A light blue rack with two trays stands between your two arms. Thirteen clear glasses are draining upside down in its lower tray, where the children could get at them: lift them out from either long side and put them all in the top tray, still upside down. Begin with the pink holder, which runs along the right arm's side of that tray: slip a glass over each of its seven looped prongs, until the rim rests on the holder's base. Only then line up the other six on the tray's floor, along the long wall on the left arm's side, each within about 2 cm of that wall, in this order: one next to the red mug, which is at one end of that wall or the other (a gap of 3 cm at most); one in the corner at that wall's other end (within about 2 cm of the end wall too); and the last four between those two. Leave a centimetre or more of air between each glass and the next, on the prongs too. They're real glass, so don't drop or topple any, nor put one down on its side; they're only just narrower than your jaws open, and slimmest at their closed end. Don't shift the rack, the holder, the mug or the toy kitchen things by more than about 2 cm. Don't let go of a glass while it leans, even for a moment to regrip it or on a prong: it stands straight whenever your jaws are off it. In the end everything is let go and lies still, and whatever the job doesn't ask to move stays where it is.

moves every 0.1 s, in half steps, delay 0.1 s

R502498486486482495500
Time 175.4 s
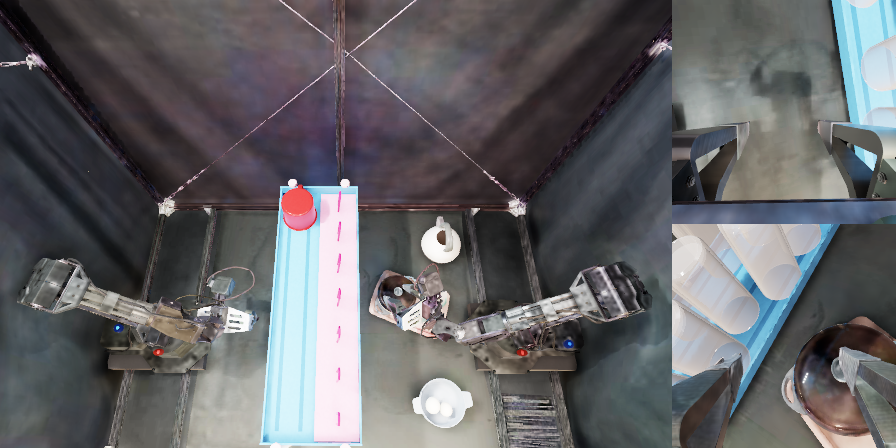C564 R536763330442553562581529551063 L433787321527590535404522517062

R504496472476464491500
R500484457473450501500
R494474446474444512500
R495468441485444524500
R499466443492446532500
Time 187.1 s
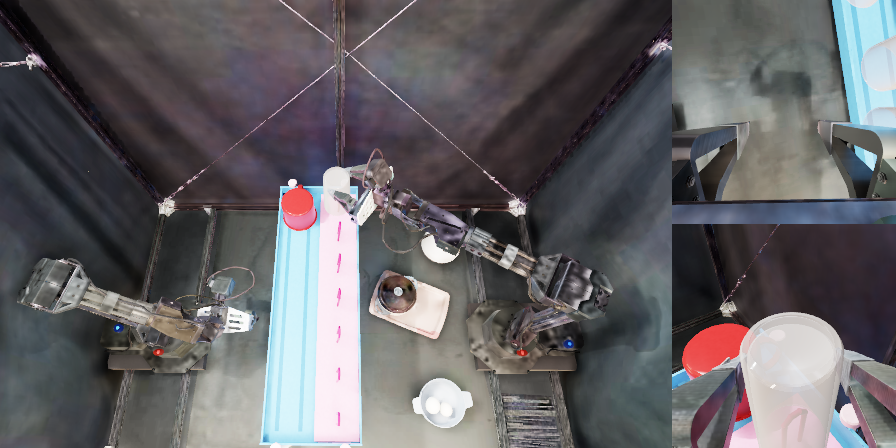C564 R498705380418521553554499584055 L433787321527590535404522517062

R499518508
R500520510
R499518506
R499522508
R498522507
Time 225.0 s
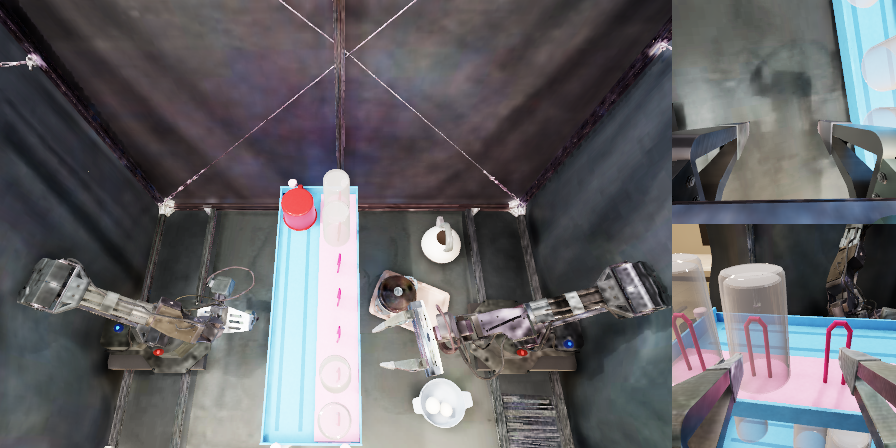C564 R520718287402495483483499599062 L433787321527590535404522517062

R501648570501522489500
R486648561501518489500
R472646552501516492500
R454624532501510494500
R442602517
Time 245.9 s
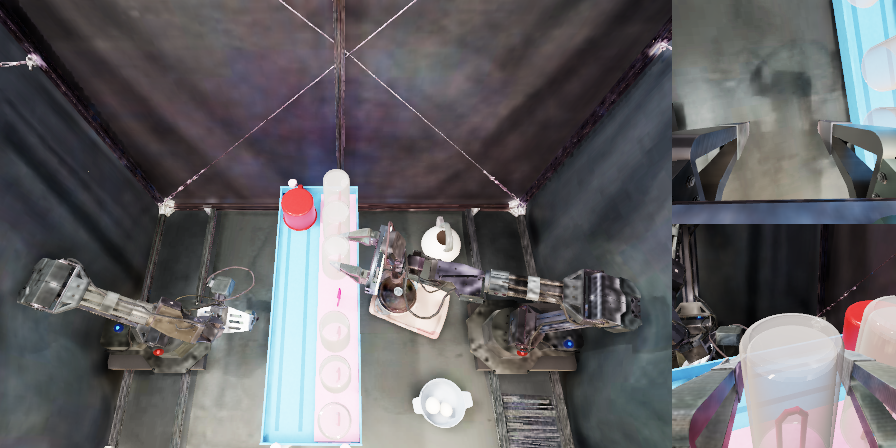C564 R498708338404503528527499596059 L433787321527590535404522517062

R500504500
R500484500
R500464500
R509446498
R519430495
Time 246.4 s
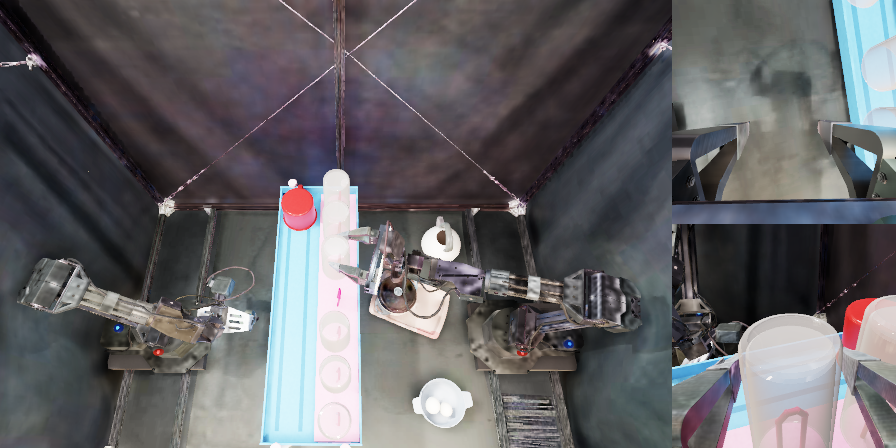C564 R498708338404506527527499596062 L433787321527590535404522517062

R553446487
R583466480
R606494474
R616516474
R593550484
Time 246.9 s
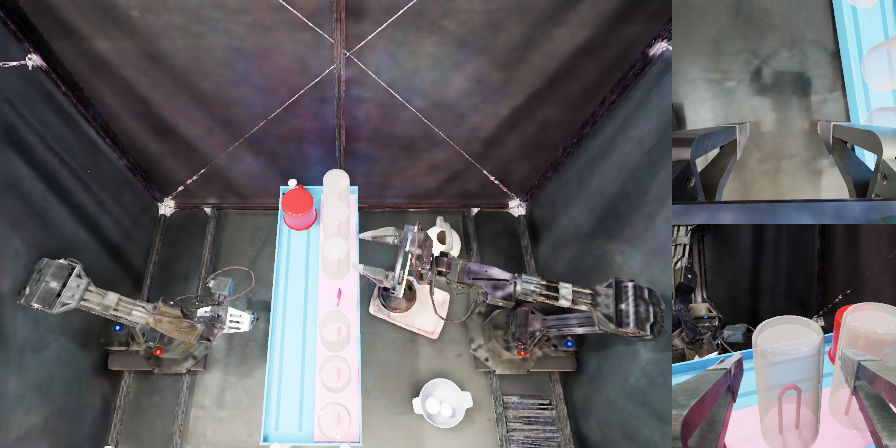C564 R512702334404503527527499596062 L433787321527590535404522517062

R570576492
R538616506500504497500
R519640515
R506660521
R500666523
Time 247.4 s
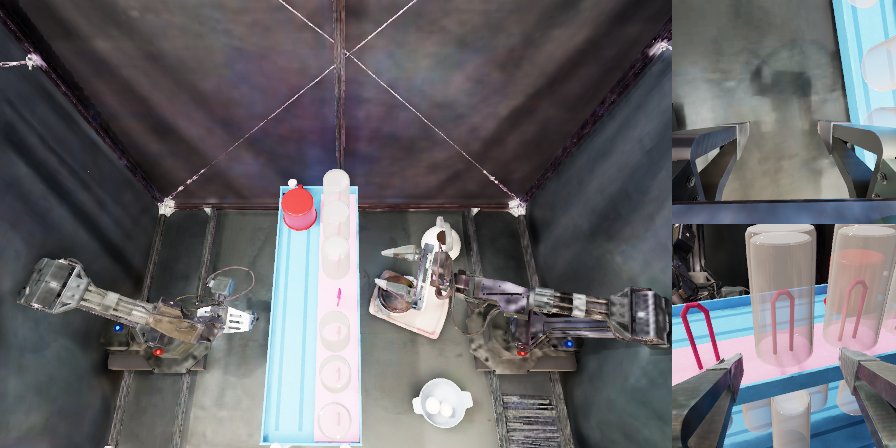C564 R523723332404503527527498596062 L433787321527590535404522517062

R481662525497500500500
R463652524497496500500
R447628520498492501500
R441604518498490501500
R445564517498492501500
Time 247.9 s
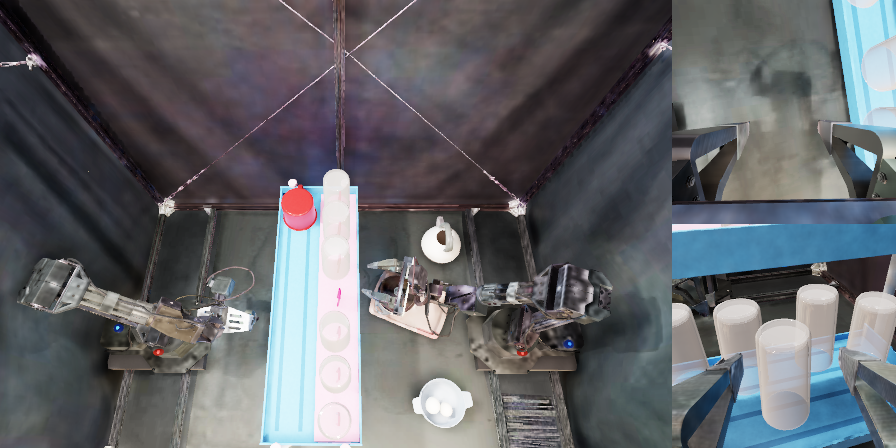C564 R514758336403504524524498597062 L433787321527590535404522517062

R457538516498494501500
R477516513
R489504509
R496496508
R499496508
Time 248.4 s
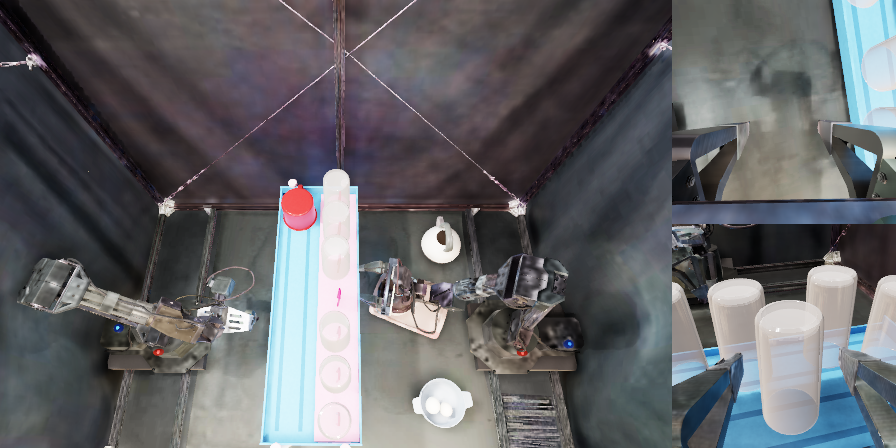C564 R509764337402505521520498598062 L433787321527590535404522517062

R499494508
R499494508
R498496507
R499496506
hold
hold
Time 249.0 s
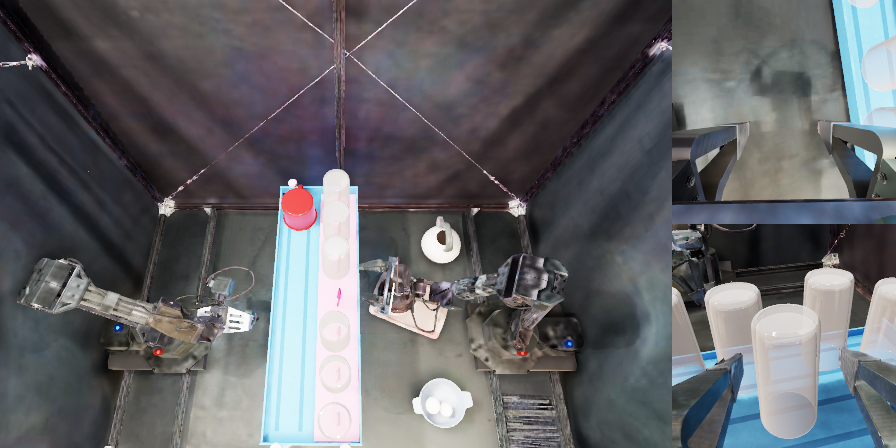C564 R509763338402504521521499598062 L433787321527590535404522517062

hold
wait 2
R478504501501498502500
R460508503
R438512505501496502500
R425510504
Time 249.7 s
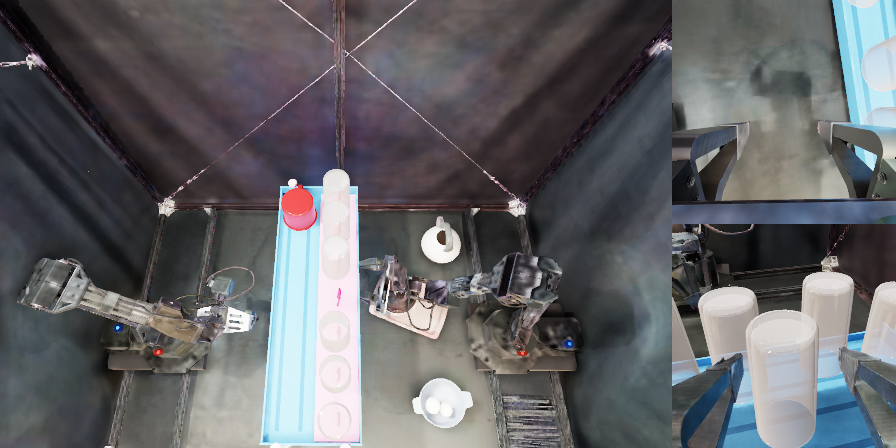C564 R505764340402503521521499598062 L433787321527590535404522517062

R430512503500494500500
R438512502
R463522501
R480528497
R492522496
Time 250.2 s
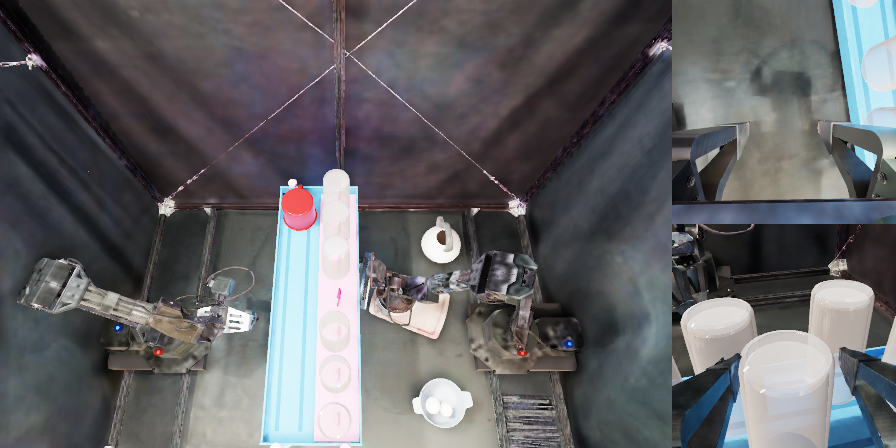C564 R493767342402503519519499598062 L433787321527590535404522517062

R496508495
R498502497502500499479
R498500497502500499479
R498500497500500500487
R498500497500500500487
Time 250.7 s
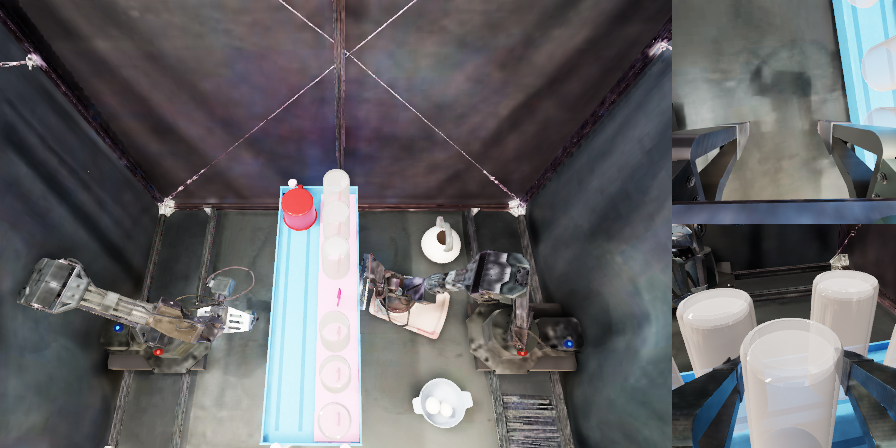C564 R492769342402503519519499598055 L433787321527590535404522517062

R501482494502498499487
R504464495
R505432496
R508404497
R528416494501502504490
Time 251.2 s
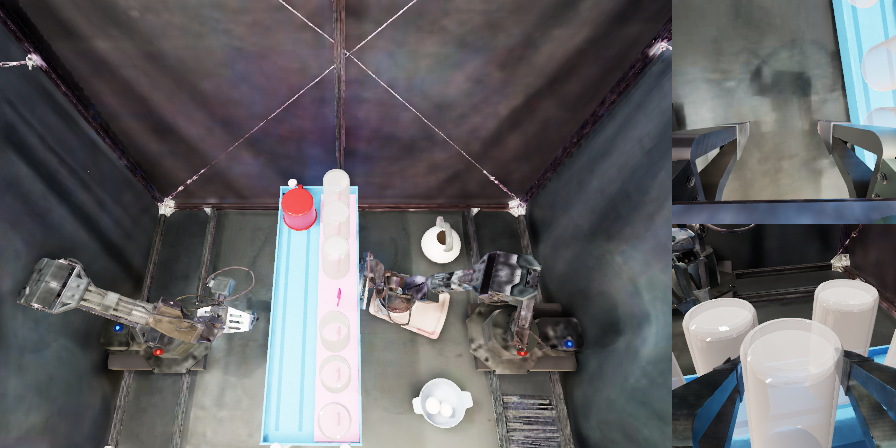C564 R492761341402505518518499598055 L433787321527590535404522517062

R547438489500506503490
R591466484498510501490
R621476478500510503490
R626478474501510504490
R620478476501510504490
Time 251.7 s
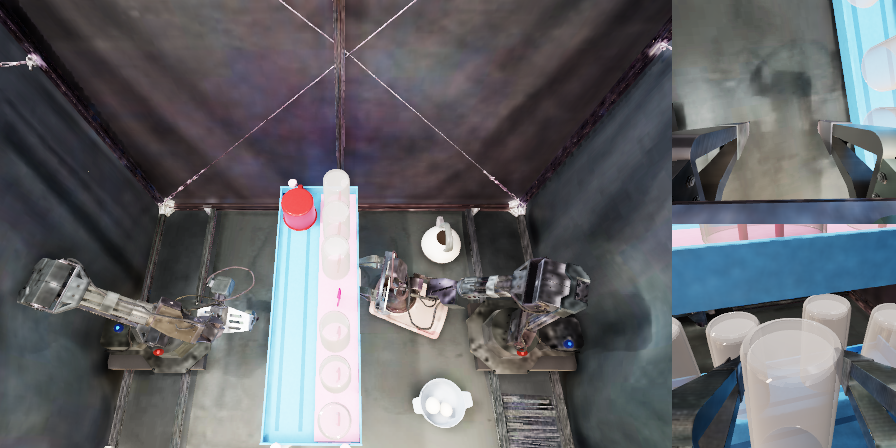C564 R508754338403505523523499597055 L433787321527590535404522517062

R590456476501508502490
R563438474
R534402469
R516380465500498500490
R502354463500494500490
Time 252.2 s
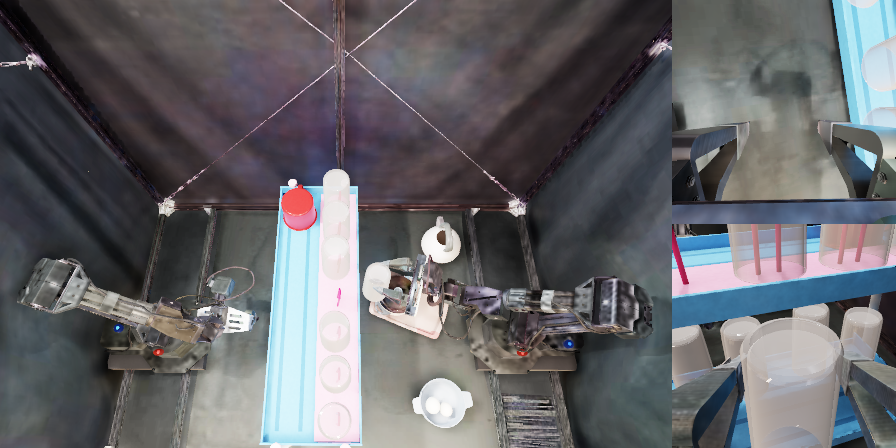C564 R524738332404505528528498596055 L433787321527590535404522517062

R495338464500492503490
R495330464500490503490
R496328462500490503490
R496334465501490502490
R493338465501490502490
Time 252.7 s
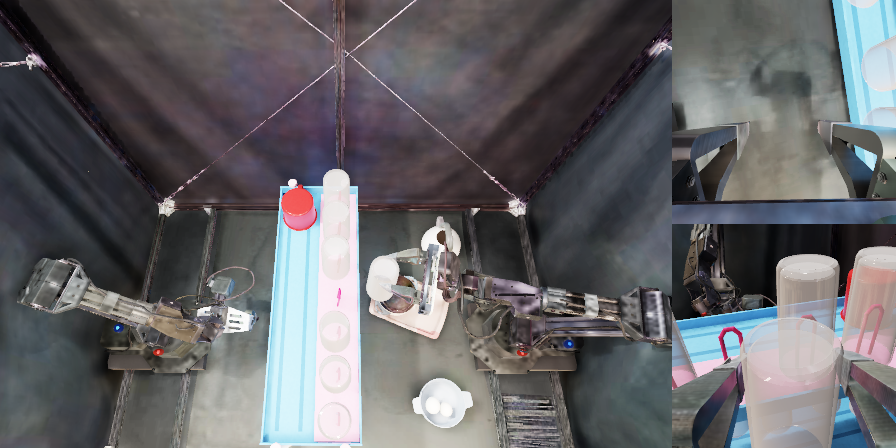C564 R524704324402505521521499598055 L433787321527590535404522517062

R473366468501488502490
R454392470500488503490
R418436475497490502490
R391462475498490501490
R391488480501492502490
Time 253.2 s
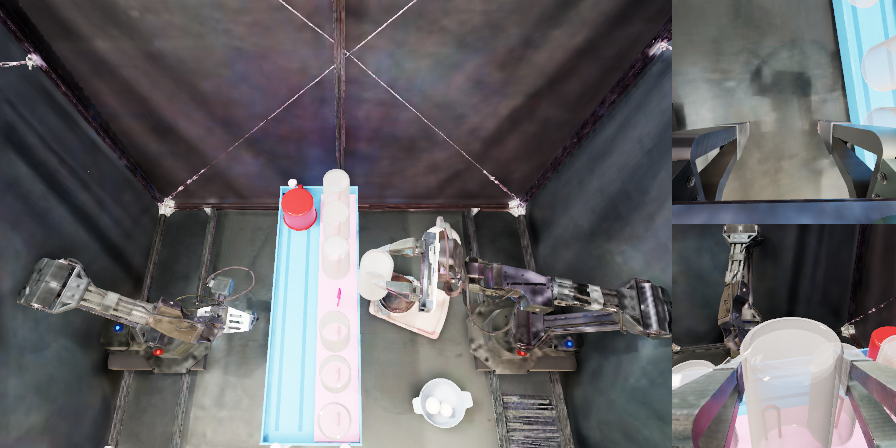C564 R513684318401505514514499599055 L433787321527590535404522517062

R404500483500494503490
R437530490
R461556492
R482580496
R489602496
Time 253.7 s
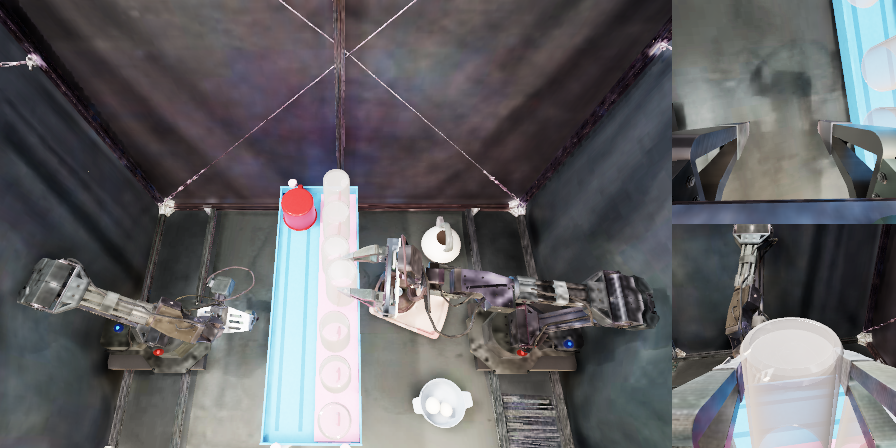C564 R500690317401504511511499599055 L433787321527590535404522517062

R495584496
R495564496
R496536495
R496518498
R496508498
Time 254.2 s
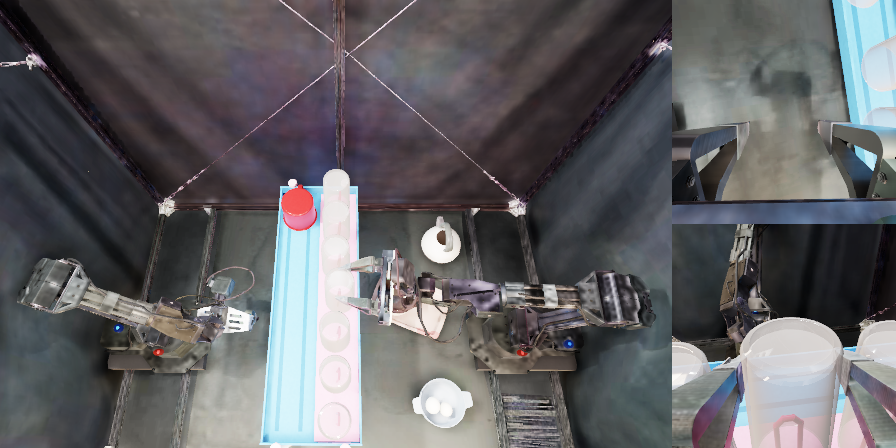C564 R500703317401504511511499599055 L433787321527590535404522517062

R496506498
R496506498
R496506498
R498502497
R499504498
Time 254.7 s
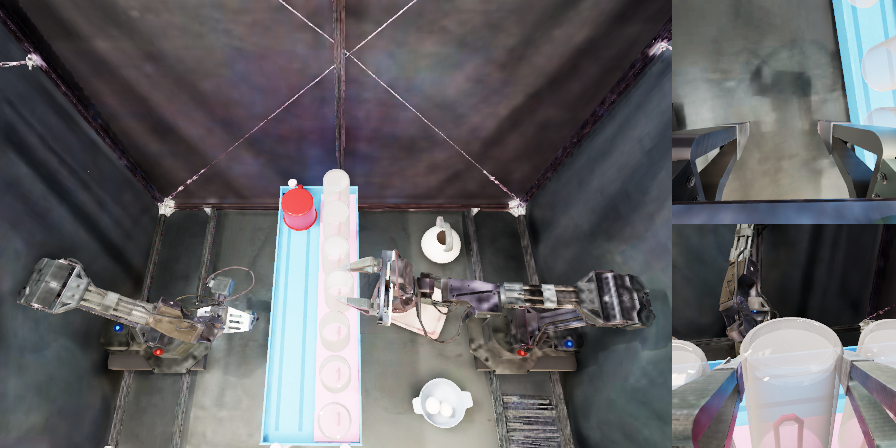C564 R499704317401504511511499599055 L433787321527590535404522517062

hold
hold
hold
hold
R500508503
R500518507
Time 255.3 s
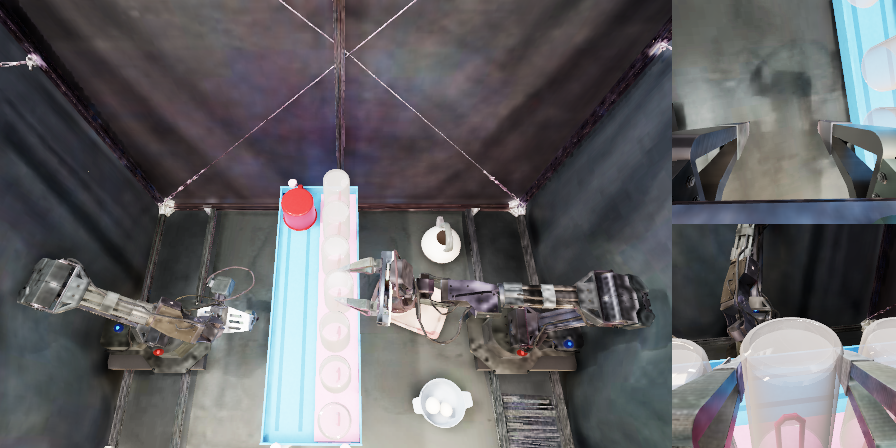C564 R499705316401504511511499599055 L433787321527590535404522517062

R500516507
R500512507
R502508509
R502508509
R502504509
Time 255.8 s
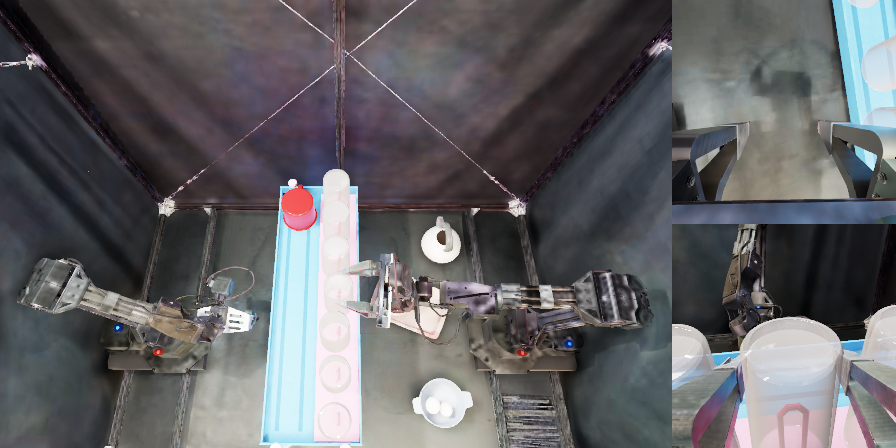C564 R499708316401504510510499599055 L433787321527590535404522517062

R500504510
R500504510
R500504510
R501504512
R501504512
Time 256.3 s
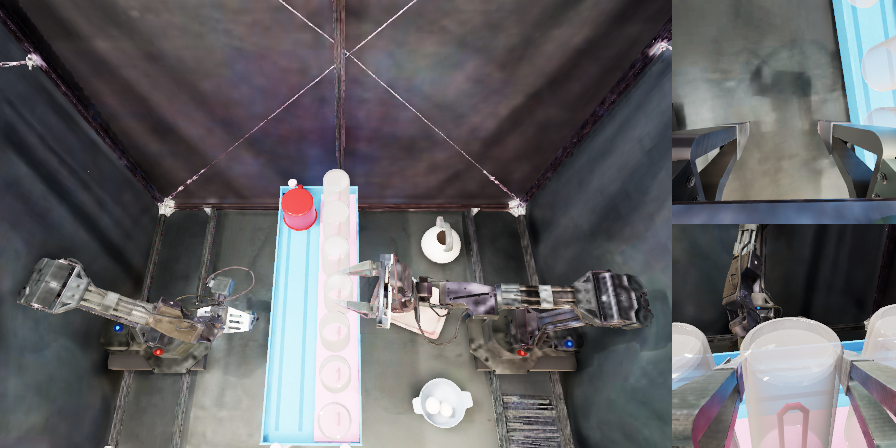C564 R499708316401503510510499600055 L433787321527590535404522517062

R502504509
R500502507
R501504504
R501504504
R501504504
R500504503
R500504503
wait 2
R500502503502500499514
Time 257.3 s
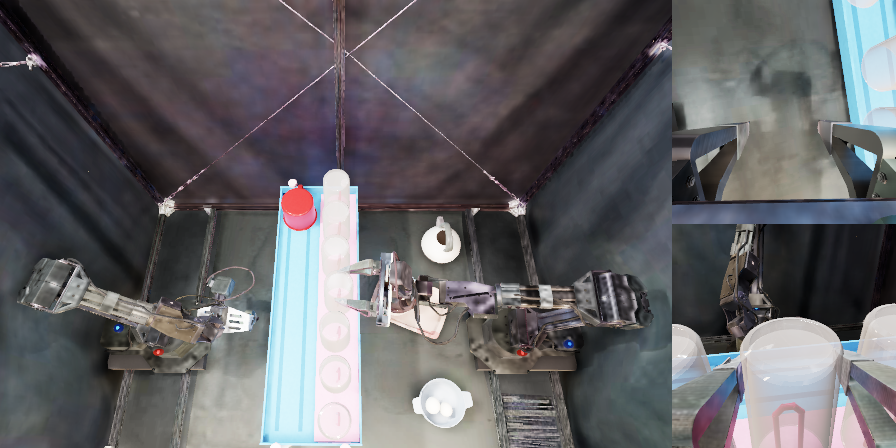C564 R499708317401503511511499599055 L433787321527590535404522517062

R500502500502500499509
R500500500500500500507
R498498494
R500476493 L514488495496526485500
R500460493 L527476487491552469500
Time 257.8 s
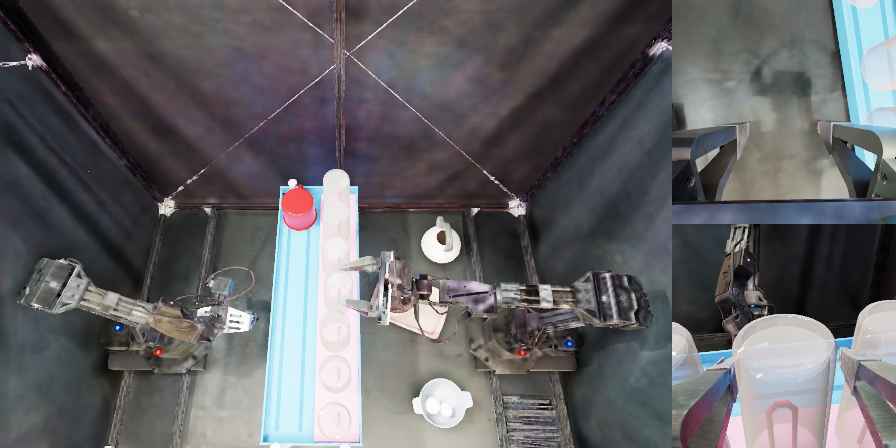C564 R499709318401505512511499599062 L434787320529589534405523519062

R509420496498500491500 L539466482500564457500
R521384494497500482500 L545462480508566451500
R529376485498496474500 L549456472521568449500
R531390478496494468500 L555450476529562445500
R537396472495492464500 L554450469540560447500
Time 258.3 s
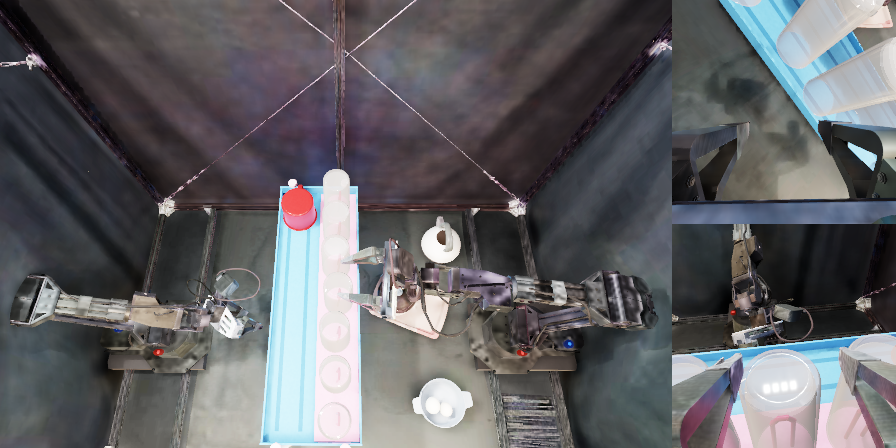C564 R502694317404524510510498599062 L445777315572569513444546568062

R540396467495492461500 L553452470547558449500
R532408453497488460500 L548452474555550450500
R521420439498484458500 L543454480561542451500
R513438442497484467500 L536460485563530454500
R512450453497488477500 L530470487563522457500
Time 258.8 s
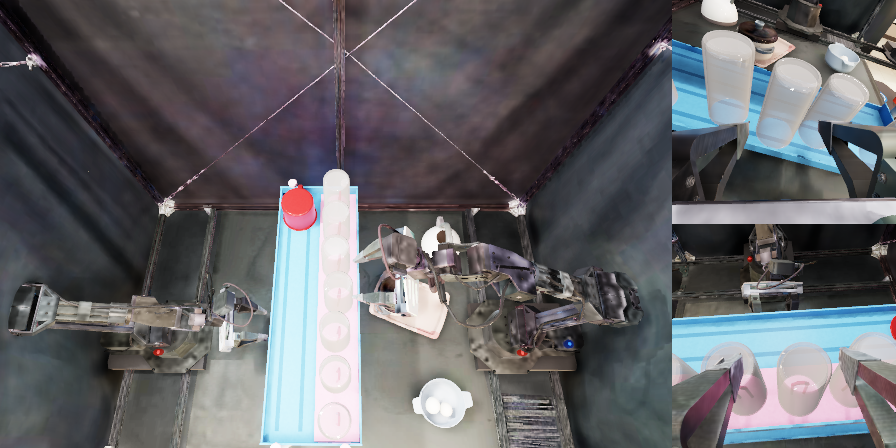C564 R508678310414552504503498600062 L455767310593538502489522597062

R508466471500492490500 L517484489538512474500
R507476480 L506494498513504487500
R503482488
R503484488
R503484488
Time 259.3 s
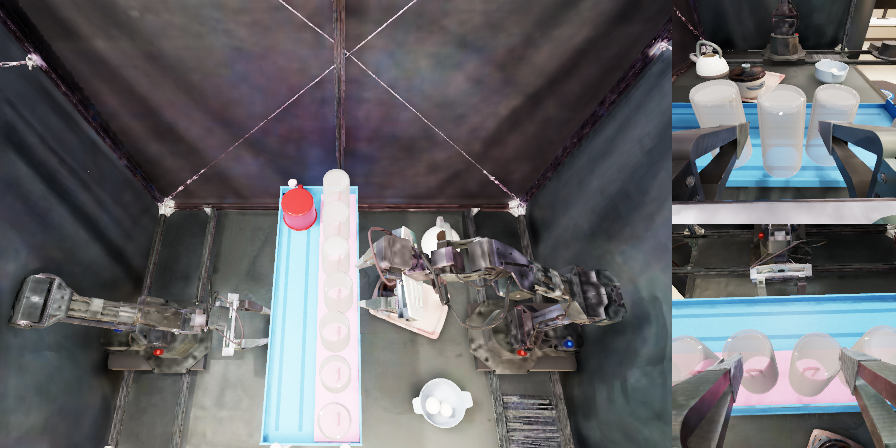C564 R509675307419559501500499600062 L458764308597523500500501600062

R503486488
R503488490
R502492496
R502494499
R502496499
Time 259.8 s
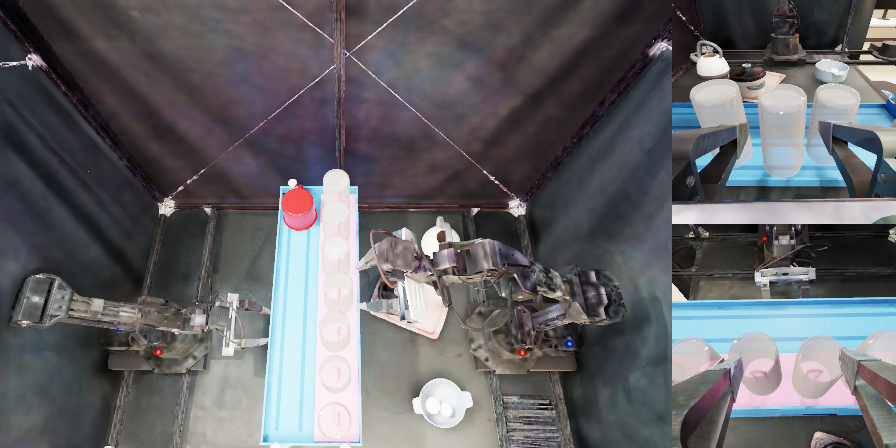C564 R509674306419558500498498600062 L458764309597523500499501600062

hold
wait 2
L514502502
L528506504499498498500
L544502504
L555496503
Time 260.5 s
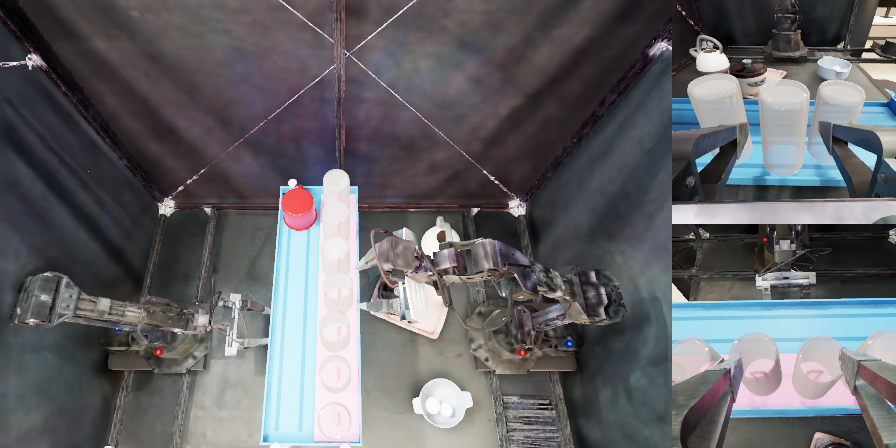C564 R509673305418558500498498600062 L460766309597524501498502600062

L561492501
L564492499504502495500
L558494496504502495500
L549496495
L534502494
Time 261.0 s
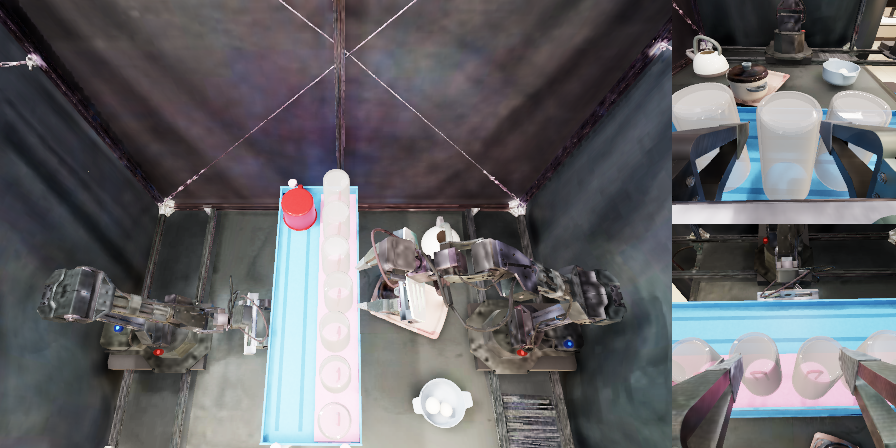C564 R509673305418558500498498600062 L471768310597524502498502600062

L520508497
L510506497
L506504498
L503504498
L502504499
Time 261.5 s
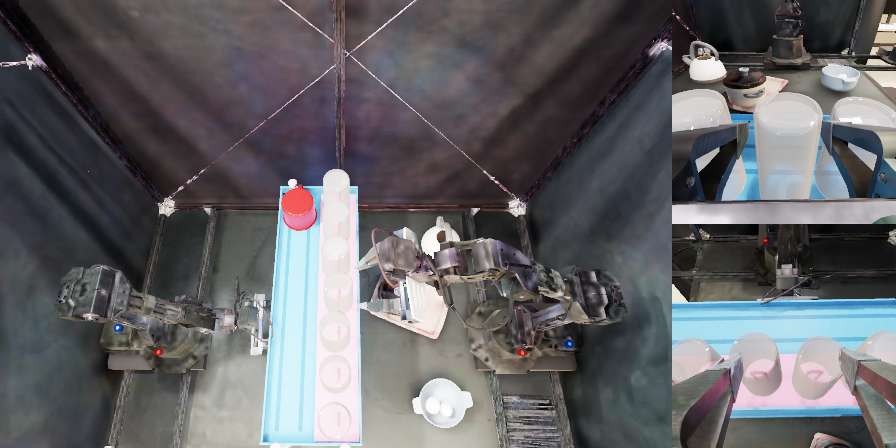C564 R509673305418558500498498600062 L475768310598521501498502600062

hold
hold
L502502499501500502479
L502502499501500502479
L500502497501502502487
L500502497501502502487
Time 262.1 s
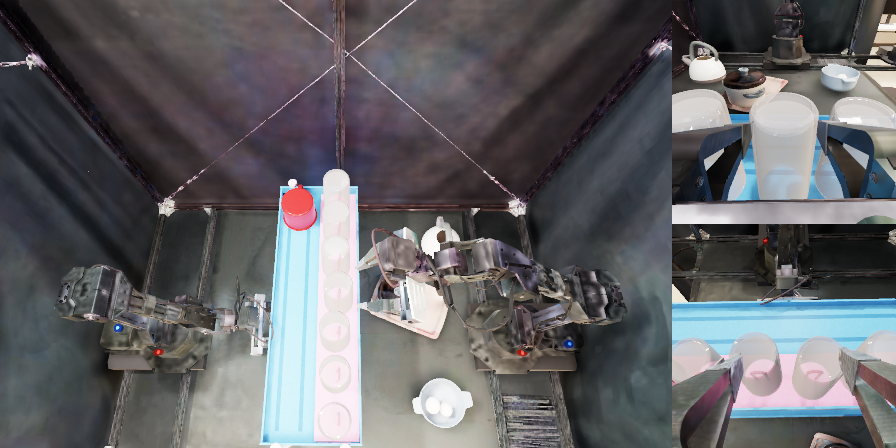C564 R509673305418558500498498600062 L475769309598521501499502600055

L502482499501502502487
L500460497
L494440502500500500490
L489418506501498494490
L461424522500492493490
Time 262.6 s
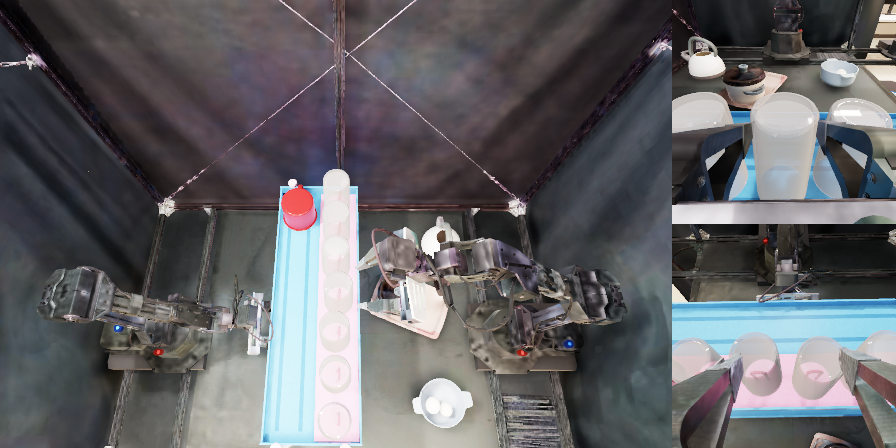C564 R509673305418558500498498600062 L473764310597525501499502600054

L436438534500486493490
L404458549501480494490
L387468554500476497490
L397450556502472496490
L411434555502472496490
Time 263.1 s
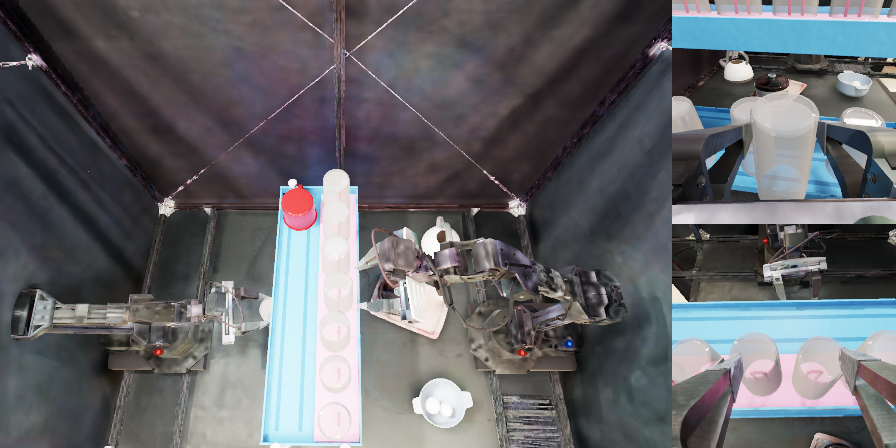C564 R509673305418558500498498600062 L456754318597522514486502599054

L443406551502474499490
L469372552502476499490
L487342553502478496490
L496326554501480494490
L501322554502480496490
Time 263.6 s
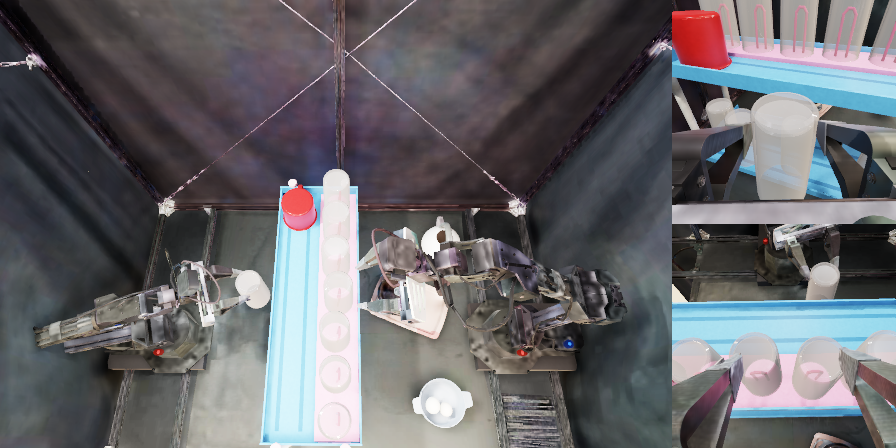C564 R509673305418558500498498600062 L446730331591524533465502594053

L501324554502482496490
L519346554504486495490
L535366556504488495490
L570406555502492496490
L595432555502496496490
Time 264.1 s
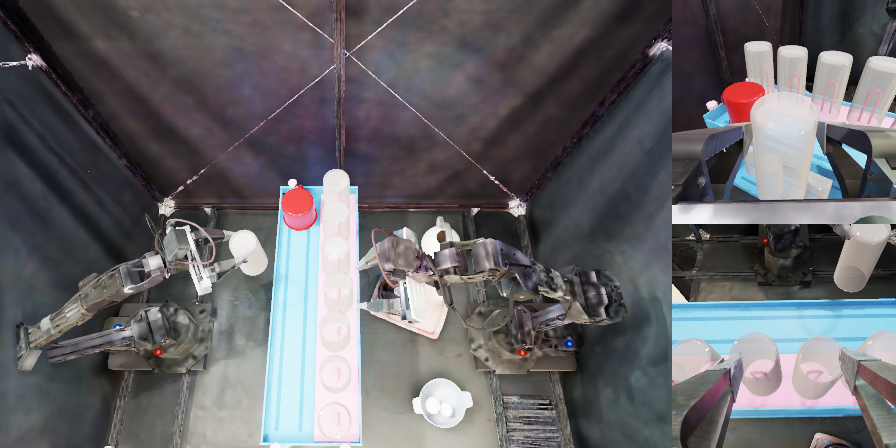C564 R509673305418558500498498600062 L450704343587524543455502589053

L609460550
L611470546505504494490
L587476532505504494490
L564474521504502492490
L533486510506502491490
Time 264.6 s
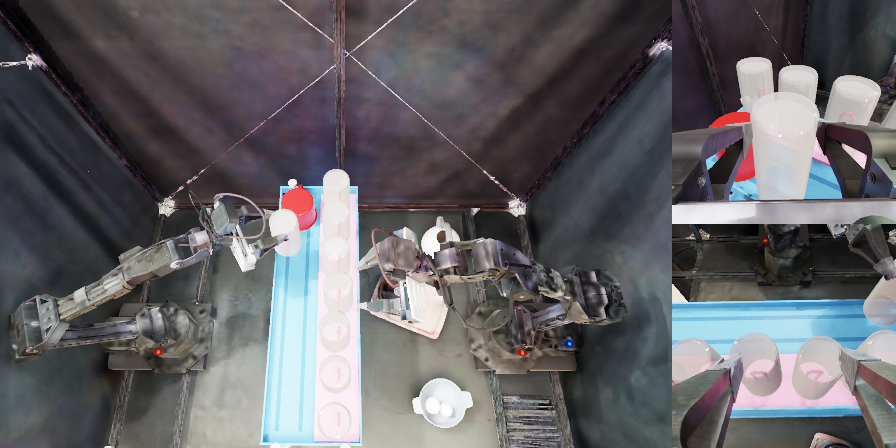C564 R509673305418558500498498600062 L471703353586526543455502589053

L514500502506502491490
L502510499504500492490
L500520500504500495490
L499506498
L498492497
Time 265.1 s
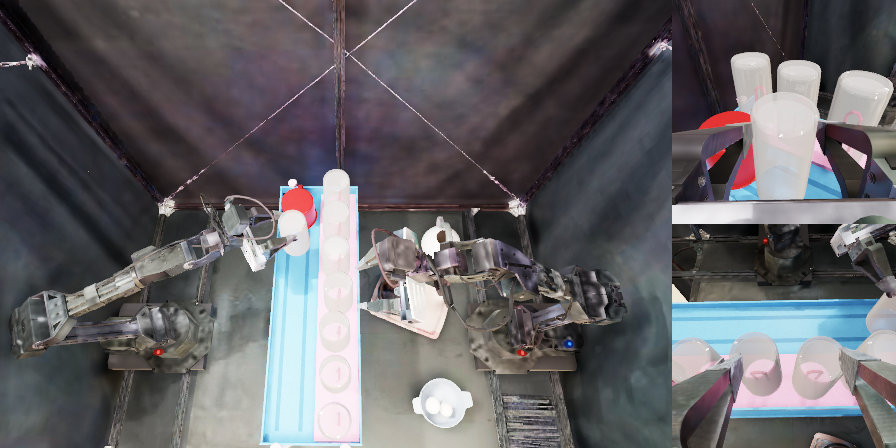C564 R509673305418558500498498600062 L474708354587524543455502589053

L499484498
L499482498
L497482500
L497484500
L497484500
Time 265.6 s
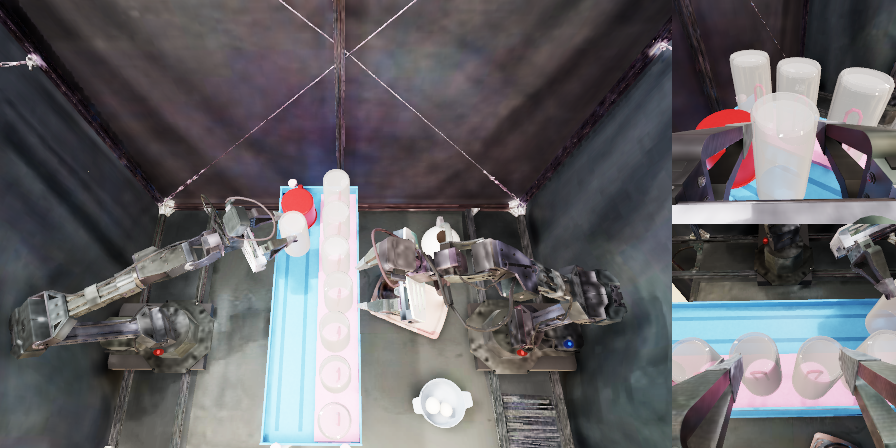C564 R509673305418558500498498600062 L475708354587524543455502589053

L498486497
L497488500
L499490498
L500494500
L500496500
